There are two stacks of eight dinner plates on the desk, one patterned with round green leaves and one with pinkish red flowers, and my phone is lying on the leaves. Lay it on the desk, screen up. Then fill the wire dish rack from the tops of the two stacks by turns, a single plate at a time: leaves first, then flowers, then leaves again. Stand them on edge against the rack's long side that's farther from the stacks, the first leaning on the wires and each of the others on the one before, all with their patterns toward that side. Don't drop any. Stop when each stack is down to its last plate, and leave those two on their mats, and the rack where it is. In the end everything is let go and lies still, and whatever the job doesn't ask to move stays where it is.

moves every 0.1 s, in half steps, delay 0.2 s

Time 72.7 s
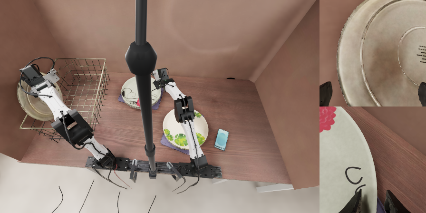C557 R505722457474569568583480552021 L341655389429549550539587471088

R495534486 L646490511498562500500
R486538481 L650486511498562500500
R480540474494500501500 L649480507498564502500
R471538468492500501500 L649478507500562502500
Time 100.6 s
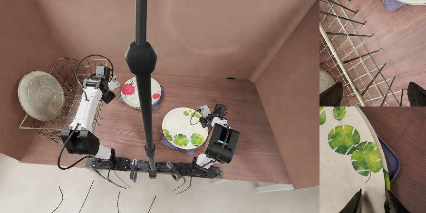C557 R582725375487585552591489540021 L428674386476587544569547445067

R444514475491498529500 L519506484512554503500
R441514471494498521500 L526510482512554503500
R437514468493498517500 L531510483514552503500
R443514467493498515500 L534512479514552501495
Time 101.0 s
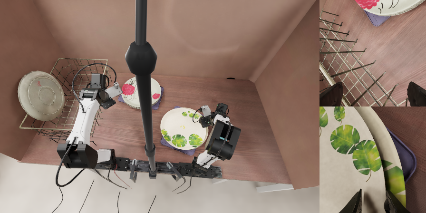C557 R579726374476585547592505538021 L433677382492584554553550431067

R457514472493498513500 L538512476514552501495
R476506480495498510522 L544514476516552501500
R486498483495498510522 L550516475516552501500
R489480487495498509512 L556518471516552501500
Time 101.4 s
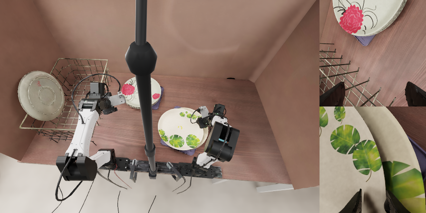C557 R575726372474585546592507538027 L441680376511580559533553422062

R490462495499496506500 L562518470518552500500
R517432509506496503500 L567520468518552500494
R537414513510496501500 L567520466518552498494
R570410518514496499490 L567520466516552499495
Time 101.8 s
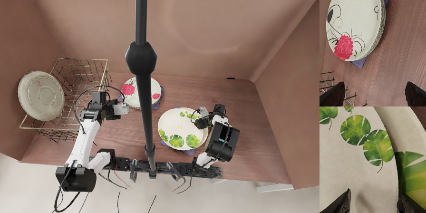C557 R574725369470587540592514537044 L451685369530574560513559420061

R588418518514494499490 L567520466518552498500
R604434517512492499482 L569520468518550498500
R610452514508490501486 L567522466518550498500
R569472512508488501493 L567522466516548499495
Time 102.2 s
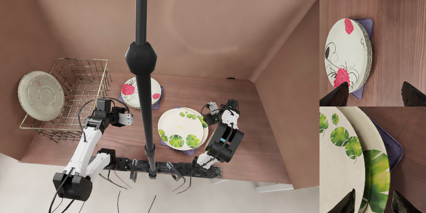C557 R587712371472586542593513535031 L463689362549569554492565424055

R529484511510488499500 L565522464516548499495
R497492506508490501500 L565522464518548498495
R488494505506492503500 L565522466518548498500
R488494503505494506500 L565524464518548498500
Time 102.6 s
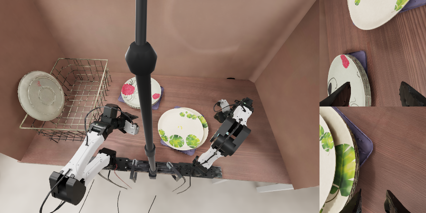C557 R599708372472586543592511537021 L476694354565563542474571434050

R488494503505496506500 L565524464516546497500
R492496503 L565528464514546499495
R494496503 L565534464514546499495
L565546468514542499500
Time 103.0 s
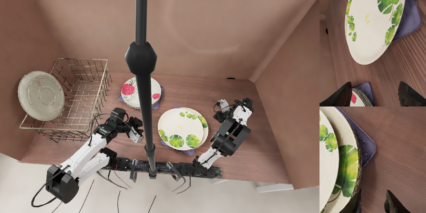C557 R598708372470585544591512539021 L488698346578557527460578451047

L564554470512540501500
L545562484506526503500
L530566497504512504500
L515556507
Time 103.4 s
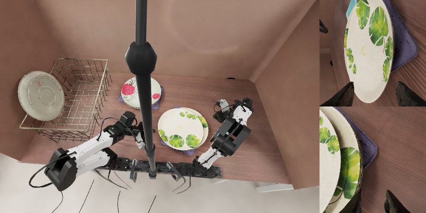C557 R598707372469584545591513539021 L500705339584553509452582468044

L509548509501498506500
L503530516501494506500
L500516518503494506500
L498508520502492504500
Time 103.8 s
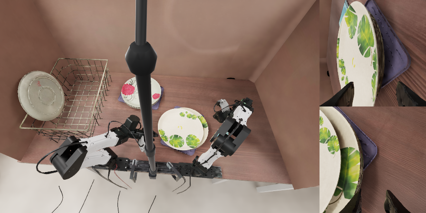C557 R598707372469584545591513539021 L503713337585553504450582472044

L500506520502492504500
L500506520502492504500
L500506522502492504500
L498504520502492504500
L500500518504494502500
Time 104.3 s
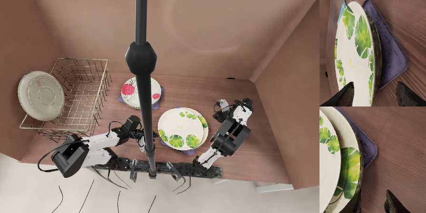C557 R598707372469584545591513539021 L503714337584553504450582471044

L499496514504494502500
L501496510
L501496508
L503494506
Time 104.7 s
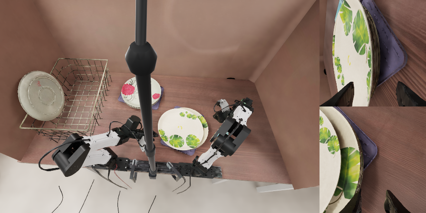C557 R598707372469584545591513539021 L503715338583555507449581471044

L502494504
L504494502
L504494502
L502494502
L500496502
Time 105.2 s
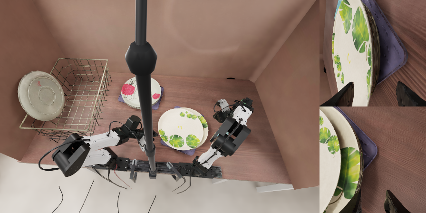C557 R598707372469584545591513539021 L503715339583555508449581471044

hold
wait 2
L516506501
L532514503500502498500
L543522506
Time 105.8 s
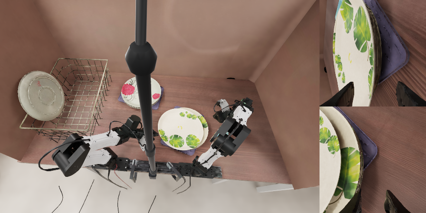C557 R598707372469584545591513539021 L503715339583555508449581471044

L543526504
L543526506498498500500
L545526508
L543528506
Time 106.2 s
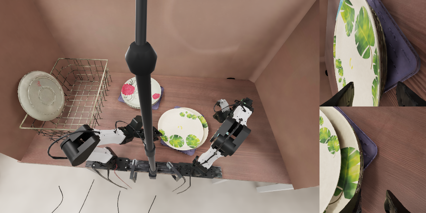C557 R598707372469584545591513539021 L510717340584553507450582473044

L543528506
L526518504
L512512501
L502490498502498500460
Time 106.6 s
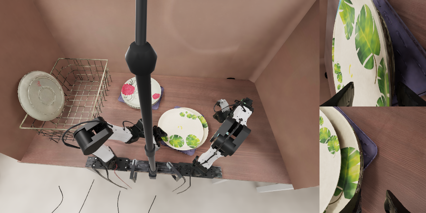C557 R598707372469584545591513539021 L518721342584553507451582472044

L500476496502500500460
L500474496502500498480
L500482498
L497464494
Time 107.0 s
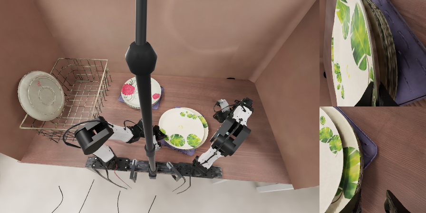C557 R598708372469584544591513539021 L518720342584553508450582472004

L498428496
L500400496
L508384501505500493497
L517402507511500489497
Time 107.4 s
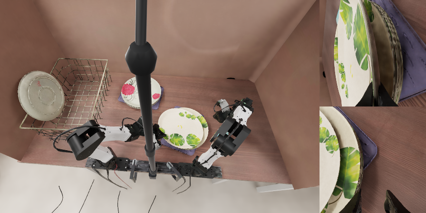C557 R598708372469584544591513539021 L517714341582557506447579469003

L523422508515502483497
L518446504513504485497
L512462501509504489497
L512464501509504489497
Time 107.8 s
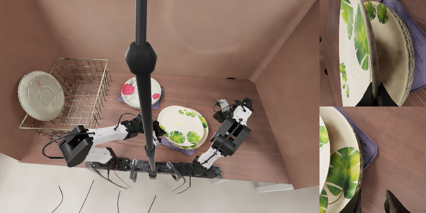C557 R598708372469584544591513539021 L516706342581558507447578467003

L514462501509504489497
L512464501509504489497
L510470501507504491497
L506482501505504493497
L504494500
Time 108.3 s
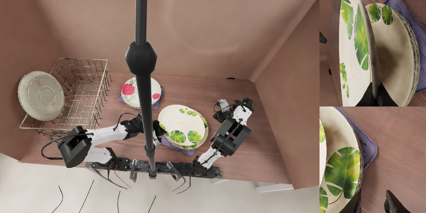C557 R598708372469584544591513539021 L517703342583555508449581469003

hold
hold
hold
hold
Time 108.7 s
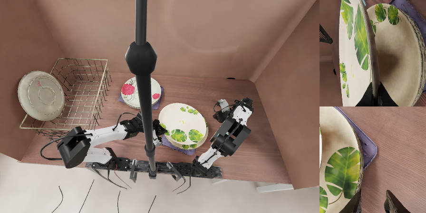C557 R598708372469584544591513539021 L518701342584554509451582471003

hold
hold
hold
hold
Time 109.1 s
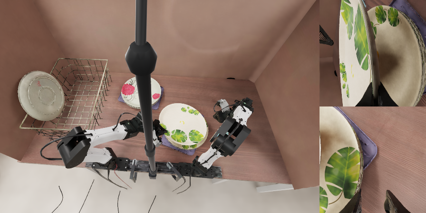C557 R598707372469584545591512539021 L518701341584553508451582472003

L481492510498492500497
L463480515498484500497
L432456530498472498497
L412438544500460496497
L394430554498452496497
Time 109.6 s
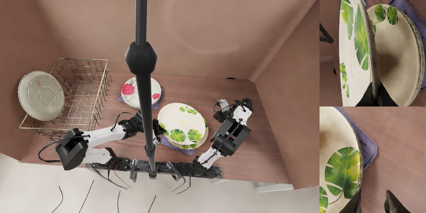C557 R598707372469584545591512539021 L515699342584554510451582470003

L391426558498448496497
L389420562498446496497
L389416562498446496497
L389418560498448496497
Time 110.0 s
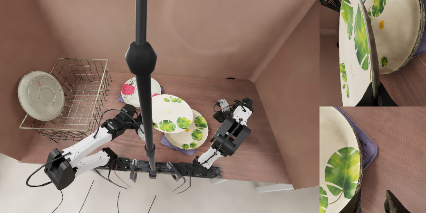C557 R598707372469584545591512539021 L498688349580553528461582458003

L389422556498450496497
L390424550497452494497
L392424546497454494497
L394424546498456496497
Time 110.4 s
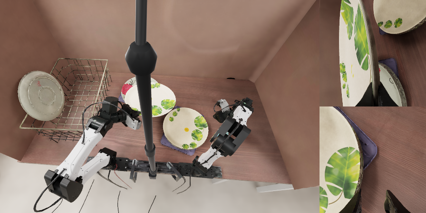C557 R598707372469584545591512539021 L478674360568553551477582447003

L396426546498458496497
R485500513 L402440545496458496497
R470500529502498498500 L407452540494456497497
R443498553508496497500 L417464534491456495497
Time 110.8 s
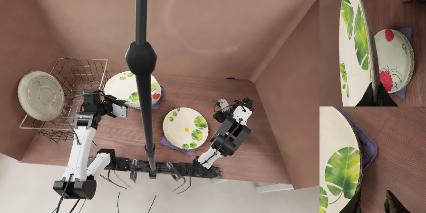C557 R598707372469584544591513539021 L459660368552551569494582443003

R420496567508496497500 L418472531491450495497
R403498577508498499500 L420484529489444493497
R401498579508502499500 L418492529487440493497
R401500579506504499500 L420498527487436493497
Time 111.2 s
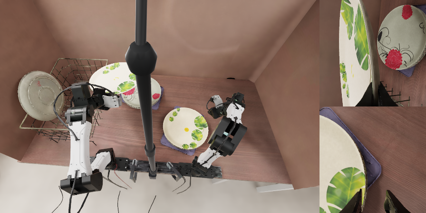C557 R588706382470582548589506544021 L447651374537550579508583444003

R403502579504506500500 L418500525487434493497
R405504583504506498500 L422504521490432495497
R408508589504506498500 L426504521491432495497
R410508598506506495500 L431506518491432495497
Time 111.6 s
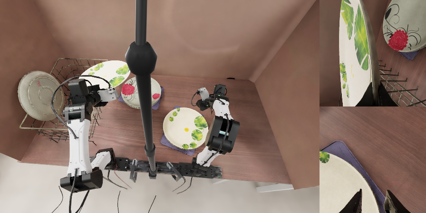C557 R570704396470579553587500548021 L437649377516552584525580445003

R413500604508506495500 L431508516494430497497
R411496606510506495500 L429510514494428497497
R411496608511504493500 L427510511494426497497
R411500608511504493500 L423512511493426495497
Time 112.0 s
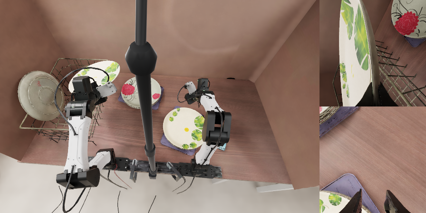C557 R553705410470577556586497550021 L431650380496555583541577451003

R409500609513504493500 L422516507491426495497
R409500609513502493500 L420522507489428493497
R407500609513502493500 L420524507489430491497
R407506607513502493500 L418530507489432487497
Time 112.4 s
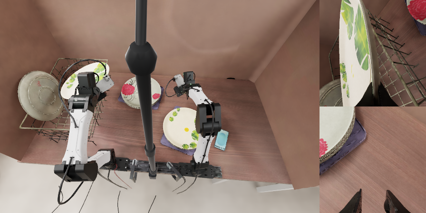C557 R536704426471574560585491552021 L423651383475560576557573462003

R409514601511502491500 L414534508488434483497
R418534590509502491500 L409544510486438477497
R425550583507504493500 L409552512484444473497
R444566567504504496500 L417556512483456469497
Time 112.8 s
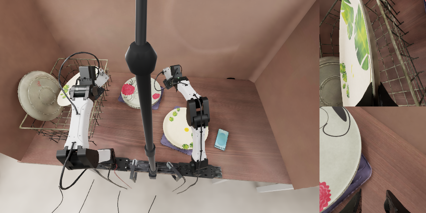C557 R519703442471570565583485554021 L414656387463568563572564473003

R455574556502506496500 L431560512485464467497
R466570543500504496500 L445554511487472469497
R471562537 L455548510488476473497
R477550530 L464540505488480479497
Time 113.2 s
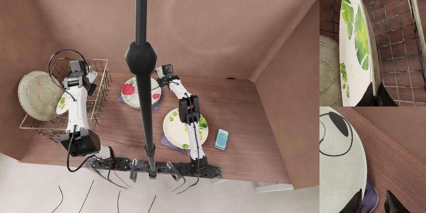C557 R509711451472569566583482553021 L402663390464579550586548485003

R480542526 L468534501488482483497
R485532517 L478526496491486491497
R489526511 L481520492492488497497
R491522509 L485516489492490499497
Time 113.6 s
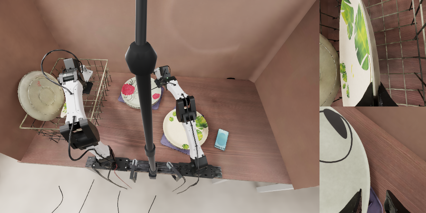C557 R507717455473570566583482553021 L398668393471584545592537489003

R491520509 L485516489492490501497
R491520509 L483516487490490503497
R491520509 L483518487490490503497
R493522507 L483516487490490503497
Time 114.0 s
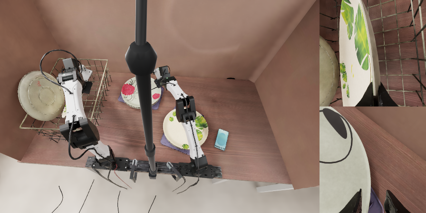C557 R506717455473570567583482552021 L398668393473585546593535490003

R496516504 L485510489494492505497
R500506504 L489504493496494504497
R502496502 L493502495
R500492502 L498502496
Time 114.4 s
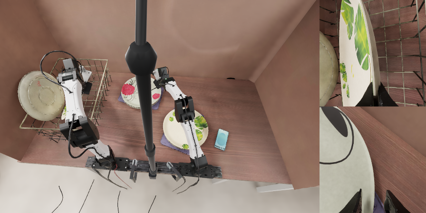C557 R505720456474570566583481552021 L396670392471586542593535492003

R500494502
R500494502
R500494502
hold
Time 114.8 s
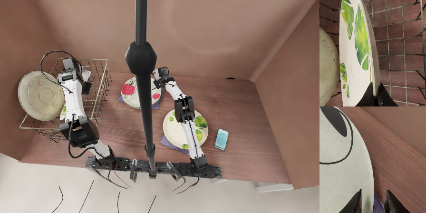C557 R505720456474570566583481552021 L396670392470586541593536493003

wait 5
L492510499500500496497
L482516500
L476520502499500492497
L478524504499502490497
L489522509499504492497
